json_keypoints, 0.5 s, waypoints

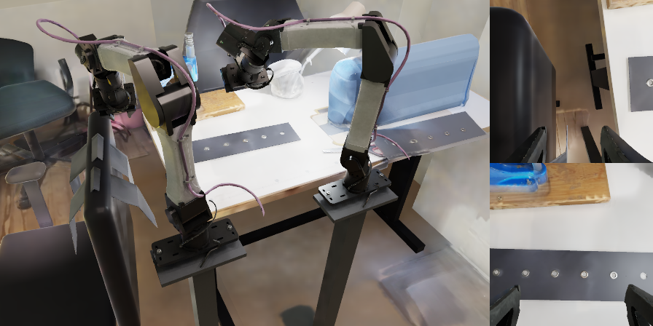R 325 -32 226, 64 -4 -77, -7 -100 0, 72. L 362 303 195, 40 -9 -91, -15 -99 3, 37. Camera -612 381 802, 69 -32 -65, -41 -91 0
{"right": {"points": [247.6, -26.7, 317.5, 327.9, 13.8, 225.8, 321.4, -77.5, 225.5]}, "left": {"points": [313.5, 314.1, 304.1, 357.2, 274.7, 195.7, 366.0, 331.0, 193.8]}}

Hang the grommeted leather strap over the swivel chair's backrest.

{"right": {"points": [227.8, -129.2, 377.5, 288.1, -84.5, 273.2, 286.1, -176.6, 273.3]}, "left": {"points": [313.0, 244.9, 245.8, 365.5, 209.2, 139.9, 372.2, 266.9, 139.7]}}
